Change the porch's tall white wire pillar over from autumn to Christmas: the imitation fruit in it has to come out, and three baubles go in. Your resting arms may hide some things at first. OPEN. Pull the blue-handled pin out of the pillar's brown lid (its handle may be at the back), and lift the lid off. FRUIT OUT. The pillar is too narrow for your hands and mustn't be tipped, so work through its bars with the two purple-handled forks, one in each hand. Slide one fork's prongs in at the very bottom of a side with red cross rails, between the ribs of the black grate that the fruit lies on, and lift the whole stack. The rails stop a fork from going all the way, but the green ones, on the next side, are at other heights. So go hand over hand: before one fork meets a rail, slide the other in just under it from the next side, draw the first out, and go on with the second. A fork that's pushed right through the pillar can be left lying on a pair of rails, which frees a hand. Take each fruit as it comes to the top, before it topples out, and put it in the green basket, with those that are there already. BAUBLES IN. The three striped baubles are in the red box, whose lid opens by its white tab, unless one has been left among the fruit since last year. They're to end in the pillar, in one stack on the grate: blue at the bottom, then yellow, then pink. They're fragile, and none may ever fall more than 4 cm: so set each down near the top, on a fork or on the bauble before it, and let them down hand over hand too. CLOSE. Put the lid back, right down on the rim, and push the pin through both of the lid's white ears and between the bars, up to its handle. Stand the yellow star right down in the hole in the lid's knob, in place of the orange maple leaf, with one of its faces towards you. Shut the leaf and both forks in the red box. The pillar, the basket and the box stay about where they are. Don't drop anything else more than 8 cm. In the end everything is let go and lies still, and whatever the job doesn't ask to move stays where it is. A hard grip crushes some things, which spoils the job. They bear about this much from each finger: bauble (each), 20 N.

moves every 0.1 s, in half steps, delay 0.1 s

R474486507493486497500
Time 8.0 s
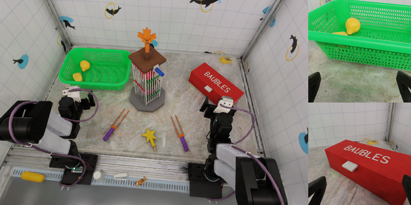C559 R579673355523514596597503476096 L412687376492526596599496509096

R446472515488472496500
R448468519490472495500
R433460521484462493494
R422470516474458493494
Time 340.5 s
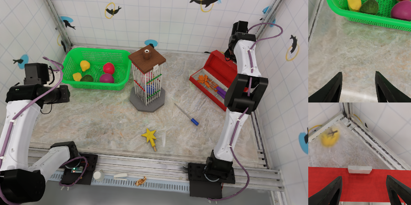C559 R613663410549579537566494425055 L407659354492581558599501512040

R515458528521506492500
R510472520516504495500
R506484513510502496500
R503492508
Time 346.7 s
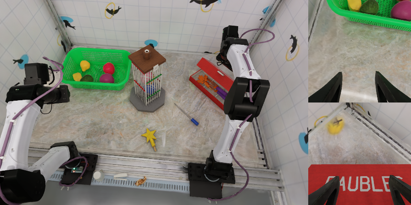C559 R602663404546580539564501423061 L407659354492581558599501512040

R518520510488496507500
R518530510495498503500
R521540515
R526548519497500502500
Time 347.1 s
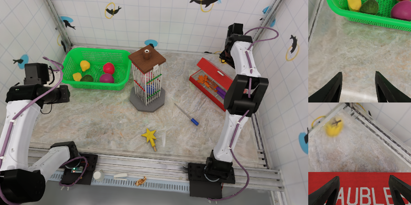C559 R606665407543582537564501423061 L407659354492581558599501512040

R518542510
R509534499492502503500
R484520486498504501500
R466512479503506501500
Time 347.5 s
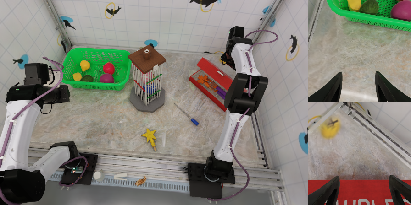C559 R609670408543583536564500423061 L407659354492581558599501512040

R452514464503506501500
R442484461509506499500
R442456463516506495500
R447454465517506494500
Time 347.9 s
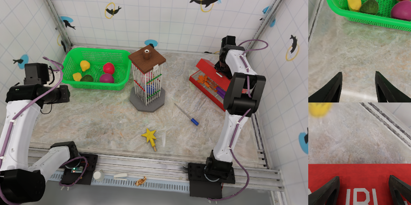C559 R602680402541586531564497423061 L407659354492581558599501512040

R449470461514506496500
R450490458510508496500
R449502456507506496500
R451504460507506496500
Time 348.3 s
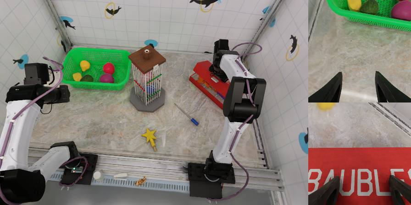C559 R594679397542584535564500423061 L407659354492581558599501512040

R466494472508506497500
R478490481510506496500
R489488486510506496500
R487494482507506496500
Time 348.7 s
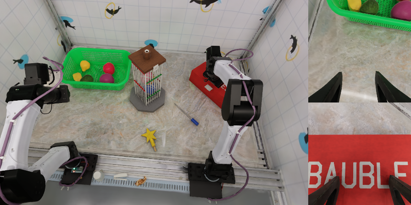C559 R588683393542584535564500423061 L407659354492581558599501512040

R486498481503504498500
R485502476499504498500
R484508475
R482512471492502503500
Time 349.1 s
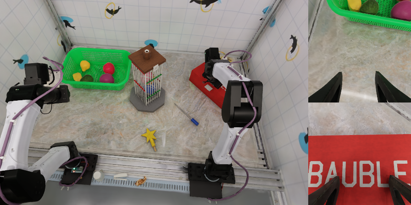C559 R587683392545581538563502423061 L407659354492581558599501512040

R480518468490502504500
R478522464489500505500
R478522464487500506500
R479522466487500506500
